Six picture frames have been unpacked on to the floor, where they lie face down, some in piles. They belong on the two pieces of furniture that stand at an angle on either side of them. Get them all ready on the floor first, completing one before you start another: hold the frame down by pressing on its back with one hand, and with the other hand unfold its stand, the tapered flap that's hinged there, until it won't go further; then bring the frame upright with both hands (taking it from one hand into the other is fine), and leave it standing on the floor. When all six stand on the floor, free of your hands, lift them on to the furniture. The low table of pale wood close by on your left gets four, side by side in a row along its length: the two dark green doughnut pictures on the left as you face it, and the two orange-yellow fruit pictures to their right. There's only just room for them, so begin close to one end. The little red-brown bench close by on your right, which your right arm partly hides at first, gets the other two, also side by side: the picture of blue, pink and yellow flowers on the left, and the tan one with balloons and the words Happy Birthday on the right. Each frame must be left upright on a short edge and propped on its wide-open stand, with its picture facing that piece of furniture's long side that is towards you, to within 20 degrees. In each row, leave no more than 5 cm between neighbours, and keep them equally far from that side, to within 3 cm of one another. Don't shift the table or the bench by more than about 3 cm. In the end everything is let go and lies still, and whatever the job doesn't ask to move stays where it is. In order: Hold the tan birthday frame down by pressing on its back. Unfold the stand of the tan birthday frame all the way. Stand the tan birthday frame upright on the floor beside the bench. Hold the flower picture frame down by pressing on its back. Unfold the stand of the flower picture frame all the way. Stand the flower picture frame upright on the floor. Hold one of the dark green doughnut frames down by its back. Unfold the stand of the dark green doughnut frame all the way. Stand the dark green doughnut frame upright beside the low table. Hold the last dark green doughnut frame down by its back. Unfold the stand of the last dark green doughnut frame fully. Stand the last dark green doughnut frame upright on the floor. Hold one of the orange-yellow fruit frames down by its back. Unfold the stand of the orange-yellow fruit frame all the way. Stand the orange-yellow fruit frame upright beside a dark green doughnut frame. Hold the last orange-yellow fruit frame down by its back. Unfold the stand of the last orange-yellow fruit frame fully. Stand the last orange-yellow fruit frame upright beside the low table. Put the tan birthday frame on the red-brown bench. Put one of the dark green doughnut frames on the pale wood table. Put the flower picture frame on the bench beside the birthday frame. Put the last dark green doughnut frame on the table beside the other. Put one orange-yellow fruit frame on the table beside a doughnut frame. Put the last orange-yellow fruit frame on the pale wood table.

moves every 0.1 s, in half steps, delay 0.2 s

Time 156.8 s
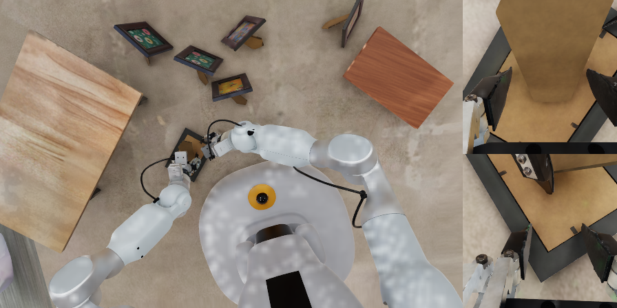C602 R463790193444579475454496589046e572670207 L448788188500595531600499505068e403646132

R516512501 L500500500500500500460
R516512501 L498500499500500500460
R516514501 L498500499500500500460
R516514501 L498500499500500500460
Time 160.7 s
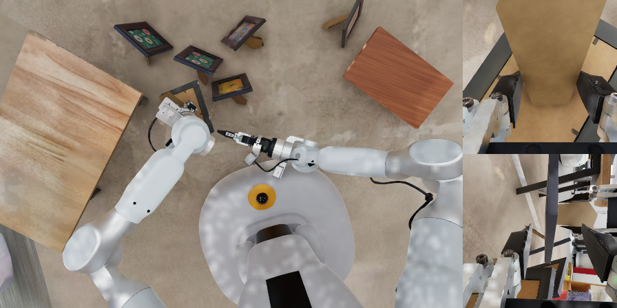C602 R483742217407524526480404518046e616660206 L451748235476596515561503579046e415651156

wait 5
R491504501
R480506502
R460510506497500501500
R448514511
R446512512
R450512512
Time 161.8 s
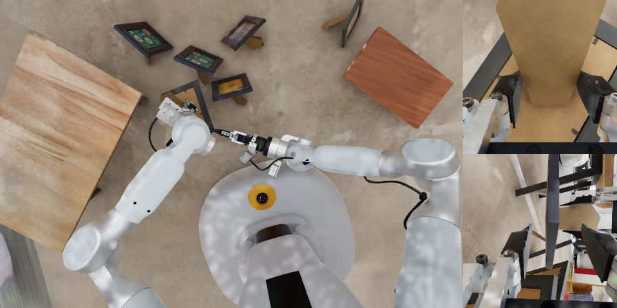C602 R477744218407524526481404520046e613662206 L451748235476596515561502579046e415651156

R465508510
R476504509
R489502507
R496500505
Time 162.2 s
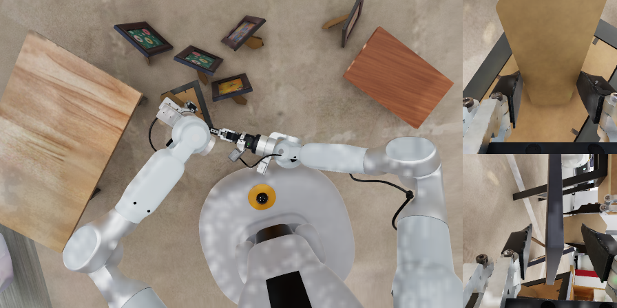C602 R469746219406524526481404520046e606665206 L451748235476596515561502579046e415651156

hold
hold
hold
R500500500500500500460
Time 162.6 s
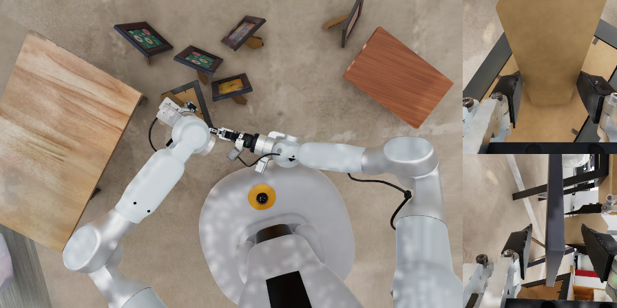C602 R468746220406524526481404520046e605665206 L451748235476596515561502579046e415651156

R500500500500500500460
R500500500500500500464
R500498500500500500483
R500498500500500500487
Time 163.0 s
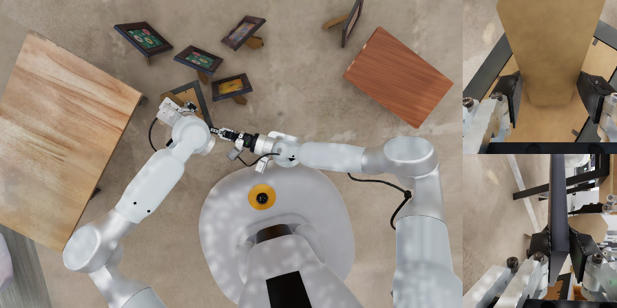C602 R468746220406524526481404520015e605665206 L451748235476596516561502579046e415651156

R500500500500500500487
R500500500500500500487
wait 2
L503498499
L503494497
L505494497
L504494499e494482511
L506496500e494482511
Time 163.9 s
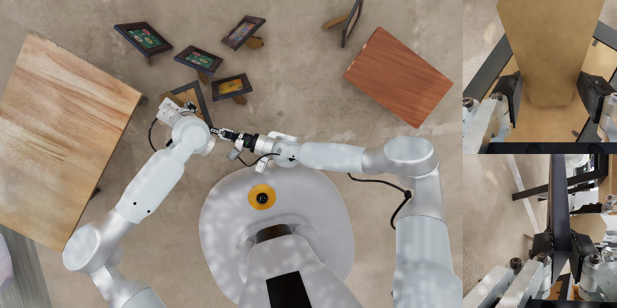C602 R468746220406524526481404520013e605665206 L451747235476596515561503579046e415651156

L506496500
L506498500
L506498500
L506498500
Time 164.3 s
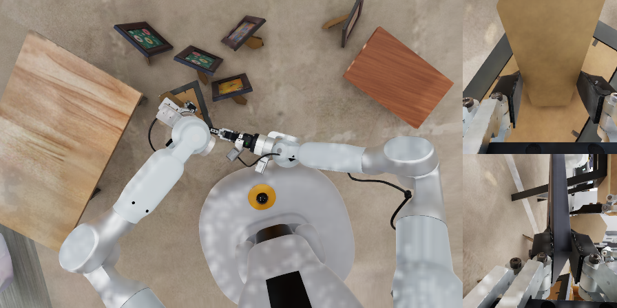C602 R468745220406524526481404520013e605665206 L451747235476596515561503579046e414649157

L506498500
L506498500
L506498500
L506498500
L506498500
R501504503 L506498500
L506498500
R501504503 L506498500
R501504503 L506498500500500500532
R501504503 L506498500500500500532
L506498500501502498528
R497492497 L489502501500500500512
R497492497 L489502501
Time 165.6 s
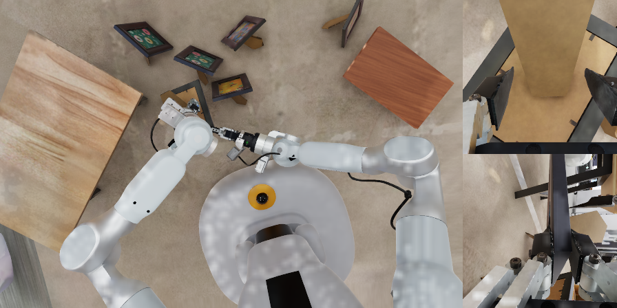C602 R469747220407525526480404520013e605665206 L453746235477596516562502578070e415649157

R497494497 L496502501
R499496497
hold
L498500499
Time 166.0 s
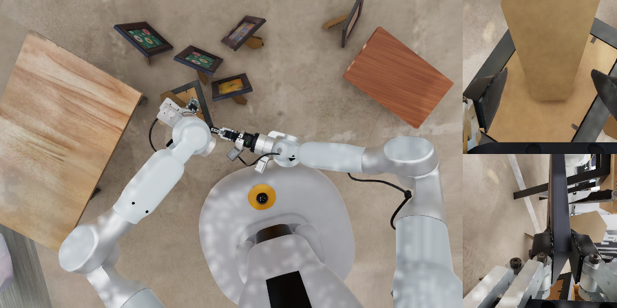C602 R468746220407525526480404520013e605665206 L452746235477596516562502579077e414648157

L500498500
L508464494
R498500499 L517430486
R493496489489502496490 L518416491e476454509
R489492482477502493490 L513422492e476448511
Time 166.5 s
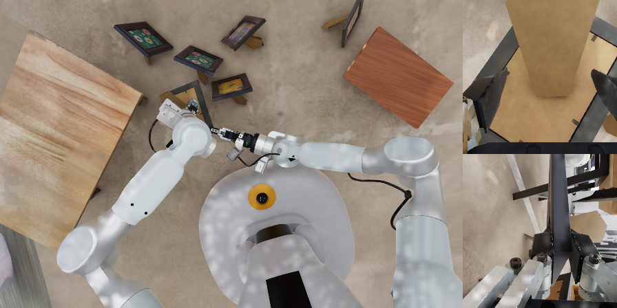C602 R468746220407524526481404520013e605665207 L452742233476596515561503579077e413647157

R480482471463504490490 L492448491
R473476466454506487490 L484474491
R468470461449504488490 L475488488
R468470463447506489490 L474488490e478460495
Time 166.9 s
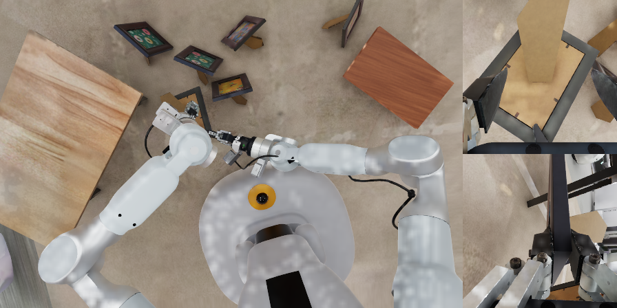C602 R466746215410536522474412540013e606664208 L453730232477596516562502579076e409639158

R471476472447506489490 L475488492e479454500
R471480472445506487490 L471486493
R468484475445506487490e483512495 L474490490
R464484474447506489490e475518492 L476490490
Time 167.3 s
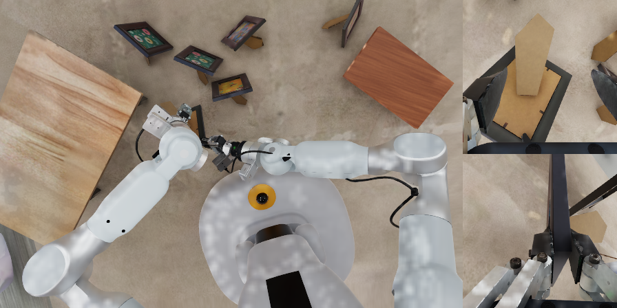C602 R462744207415552509469438572013e606662209 L448728230477596516562502579077e405633156

R465494477445508489490 L476490490e484468491
R469504478443508486490 L478488491e485464493
R468508482446506485490 L477488493
R466510483445506487490 L483492493
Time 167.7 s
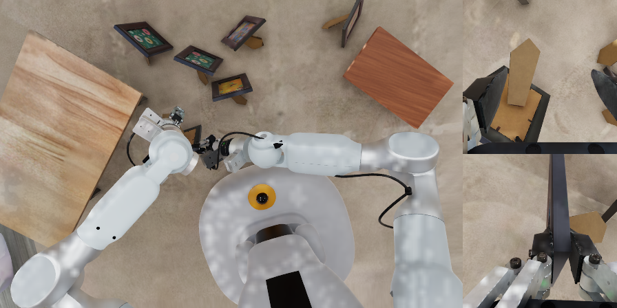C602 R456743201421560489468475592013e600665209 L443726228477596516562502579077e402629153

R464516482447508488490 L491496495
R466522483448508486490 L495496496e495480503
R472530483461504490490 L499498497e498478508
R478536489475504494490e452522481 L496498499
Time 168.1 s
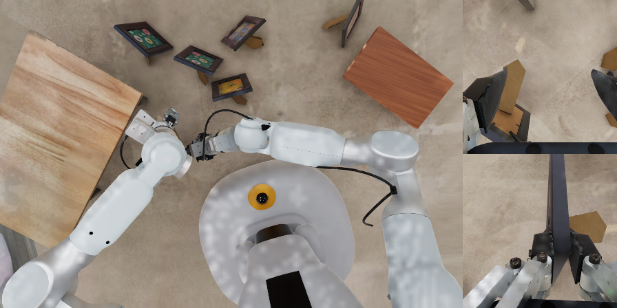C602 R451745197427560469472515595013e590668209 L439725227477596516562502579077e400626151

R490534493486502498490e471518480
R494528492492500499490
R500520494
R504514495 Le499484508
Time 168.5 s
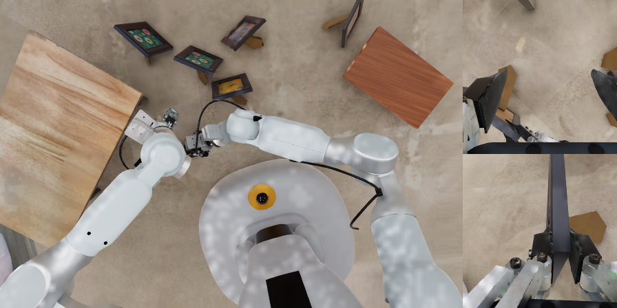C602 R447752196428558462475530592013e582671206 L439724227477596516562502579077e400623152

R507510492 Le499482510
R507510492
R507510492
R506508494
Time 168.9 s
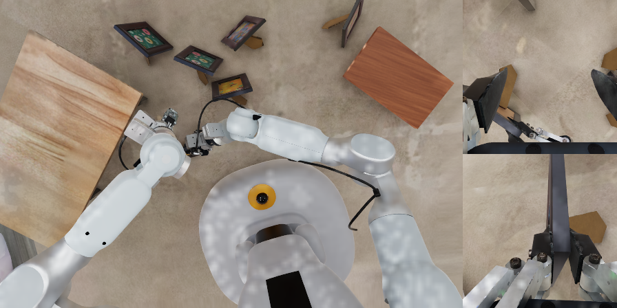C602 R447753196428557461475531592013e581671206 L439724227477596516562502579077e400621153

R506508494
R506508494
R506508494
R504508493
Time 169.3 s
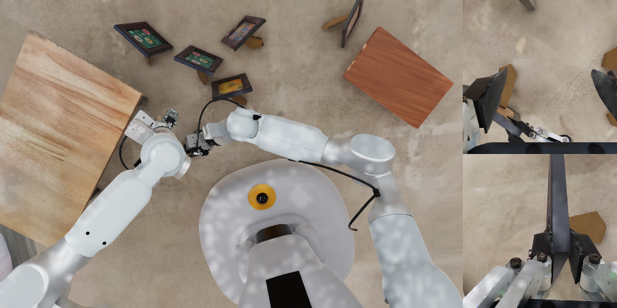C602 R447754196428557461475531592013e581671206 L439724227477596516562502579077e400621153

R504506495
R503506497
R503506497
R503506497
R505504497
R505504497
R505506497
R504506499
R503504499
R503504499
R504504499
R503504499500500500533 L503500503501498498469
R503502499500500500533 L505502506501498496469
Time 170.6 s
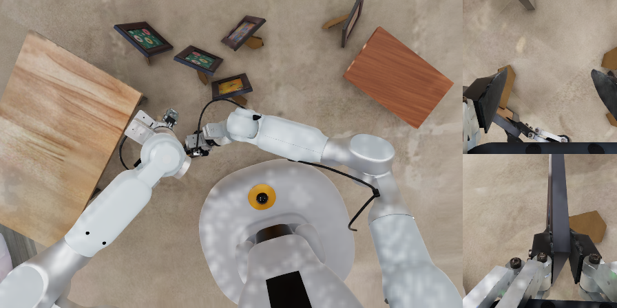C602 R447754195428557460475531591013e581671205 L439724227477596516562502579077e400621153

R499492502500500500528 L506502514502498494476
R493478510501500503511 L507504519502496494492
R495454522 L507506523502496492500
R502434532 L509508524503496490500
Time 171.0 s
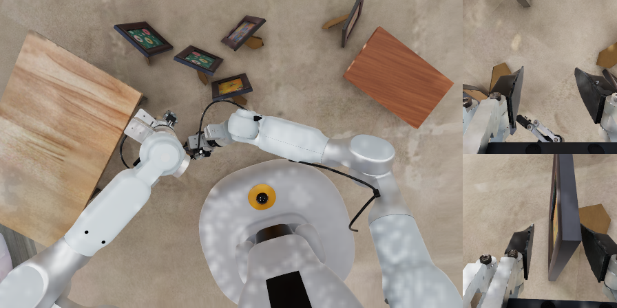C602 R449755194429558460475532591043e582671205 L441725229479597516561500579047e400621153

R514414548503500503500 L509512532504494487500
R526408557504496501500 L515516540505494485500
R557430572511486493500 L508514536504494489500
R582456587517478486500 L504512528503496490500e508534494
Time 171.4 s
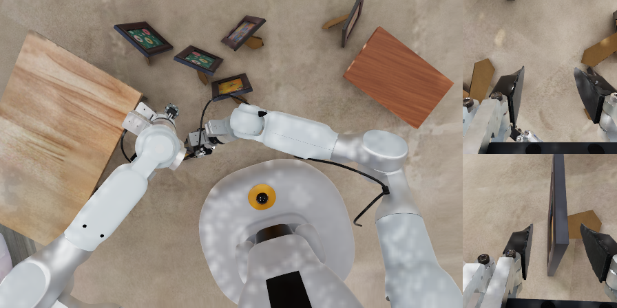C602 R452745199430559460474532591045e586667210 L444726235487597519558492581046e401623154

R596474595521476481500 L503512524502496492500e507538490
R598480596521476479500 L504512522501496492500
R596482595521474479500 L505510525501498492500
R598486596521474479500 L502510526503496490500
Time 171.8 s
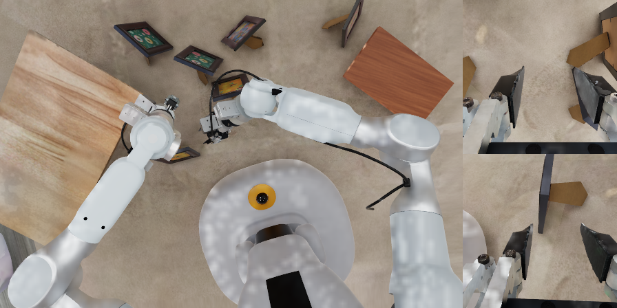C602 R470739213444570456464527589045e592655220 L446729240494598520556486582046e402628154

R598488596521474479500 L503514524502496492500e510534495
R598490594521474479500 L503514524502496492500e513540493
R598490594521474479500 L507512523503494490500
R598492594521474479500 L502510526502494492500
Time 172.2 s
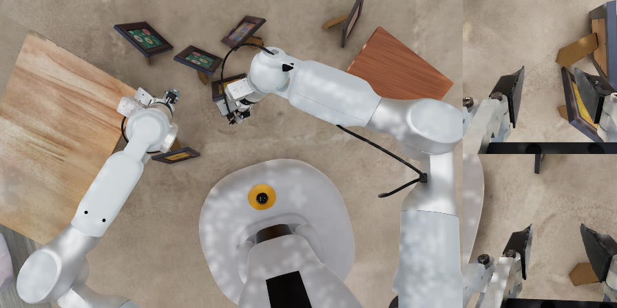C602 R492738230466584457450523584045e594641229 L447731246500598522554482582046e404632155

R599492592521472479500 L502512526501496492500
R598492590521472479500 L504512527501498490500e515532498
R598494590520474477500 L500512525502496492500e516538495
R598494590520474477500 L501514523502494492500
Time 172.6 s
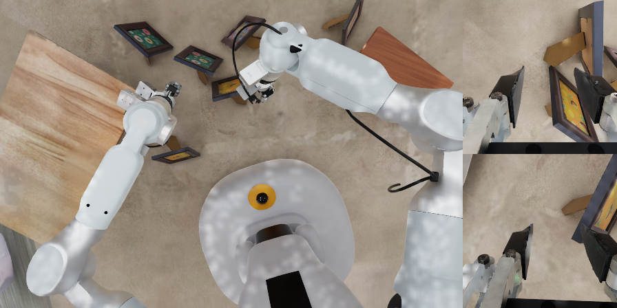C602 R513738248488593465438520575045e593631233 L449733251506597524551477583046e406636156

R596494587519474479500 L505512525501496492500
R595494585519472479500 L502510526501496492500
R599496586519472479500 L502510528503496490500e519532500
R599496584519474479500 L500512525503496490500e520536498
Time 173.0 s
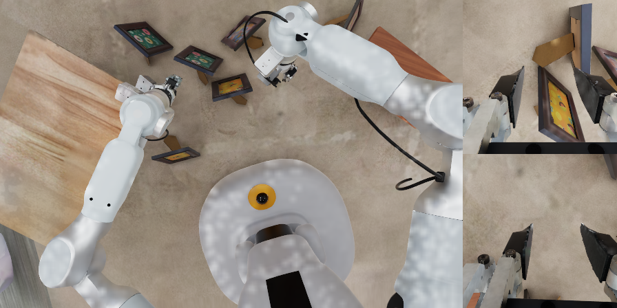C602 R535739265510597478427522565045e593624235 L451735256511596525547473584046e409641156

R601496584517474478500e498466508 L501514523501494492500
R599496584517474478500e496468507 L500510525502496492500
R603496587520474477500 L502510528502496492500
R598500581519474479500 L500512527501496492500e523530505
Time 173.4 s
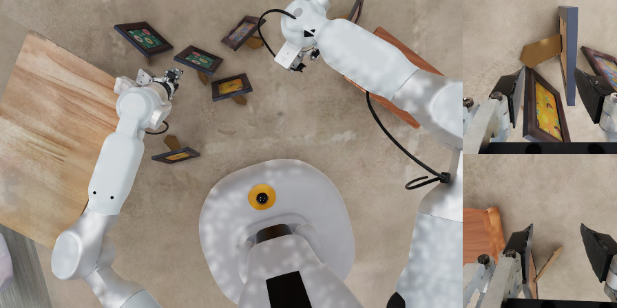C602 R556739282528596495419527553045e593620236 L452736262516595528543468584046e413646157

R597504577517474480500 L502510526501496492500e528534505
R594504574515476480500 L499512523501494492500
R567502553511484485500 L495510515501496496500
R543504530507490492500 L496506511501498496500
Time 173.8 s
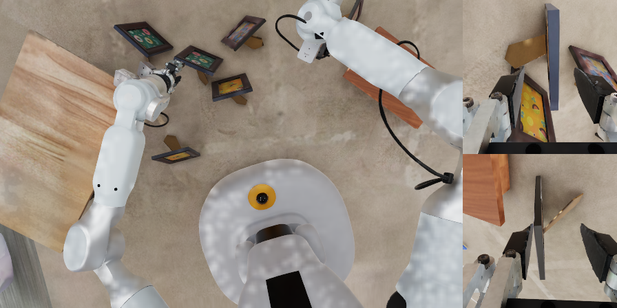C602 R577740299542590514415533541045e594618237 L454738267522593529540464584046e417650159

R515502513501494496500 L497504503
L496504501e507512498
R494498500 L496502499e508510496
R492500498 L499504497
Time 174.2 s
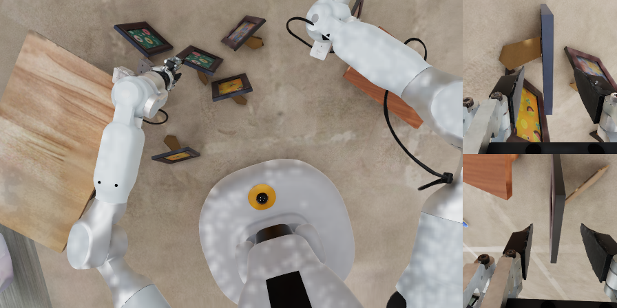C602 R586741305547586521415537537045e594618237 L454739270523592530538463584046e418651160

R492498498 L495502496
R492498498 L497502497
R494498500 L496502499
R496498501
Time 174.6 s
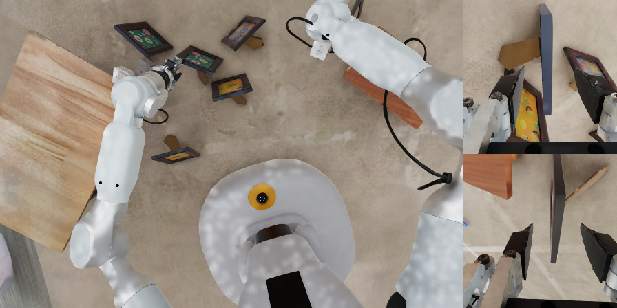C602 R586741305547586521415537537045e594618237 L454739270524592530538462585046e419652160

hold
hold
hold
hold
